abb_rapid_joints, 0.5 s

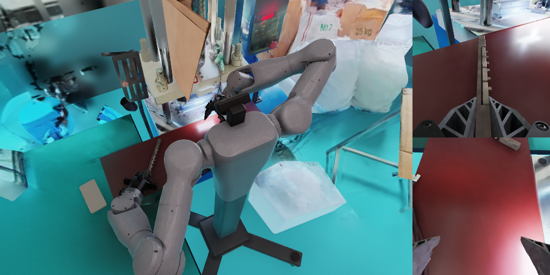R joints -151 33 138 -132 68 28 25, 261 -22 151, -2 57 -82, 100 4 0, 82. L joints -5 56 46 -121 -40 -14 -41, 194 308 77, 72 -52 -46, -58 -81 1, 13. Camera -396 307 1159, 50 -24 -83, -43 -90 0
T_ROB_R: MoveAbsJ [-151.4,33.0,137.8,-131.5,68.4,28.1,24.8], vmax, fine, tool0;
T_ROB_R: g_MoveTo 82.1;
T_ROB_L: MoveAbsJ [-4.9,55.9,46.1,-121.3,-39.5,-14.0,-41.1], vmax, fine, tool0;
T_ROB_L: g_MoveTo 12.8;

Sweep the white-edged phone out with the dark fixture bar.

T_ROB_R: g_MoveTo 82.5;
T_ROB_L: MoveAbsJ [-5.8,55.4,47.4,-120.3,-38.9,-14.6,-40.6], vmax, fine, tool0;
T_ROB_L: g_MoveTo 0.0;
